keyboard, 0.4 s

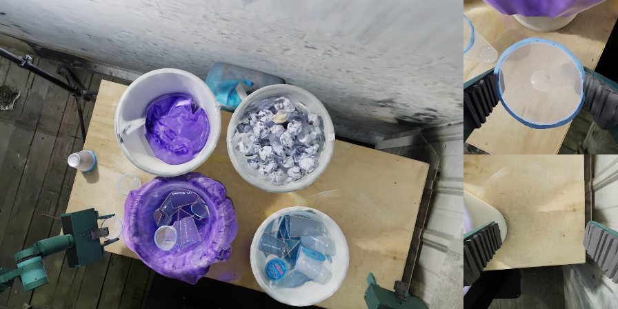R 430 1111 -318, 8 96 27, 94 1 -33, 80. L -375 1250 -185, 43 90 8, 19 0 -98, 69. Camera 1384, 0 100 4, 100 0 0

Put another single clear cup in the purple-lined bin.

L> a11 r50 w4 x2
